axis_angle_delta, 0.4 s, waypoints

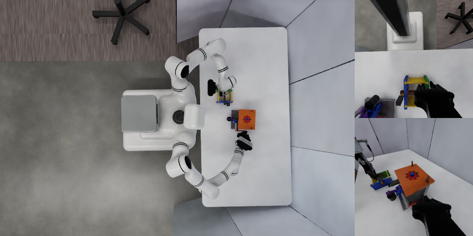R 420 -92 66, 38 61 -70, 85 -52 1, 0. L 268 183 36, 0 -1 -100, 1 100 -1, 18. Camera -17 -50 2007, 0 3 -100, 100 -2 0

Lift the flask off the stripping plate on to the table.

right position: 0.0 0.0 0.8; rotation: -0.49 0.67 0.57 1.0
left position: 0.0 0.2 0.8; rotation: 0.91 -0.04 -0.42 0.2; gripper: 1.8
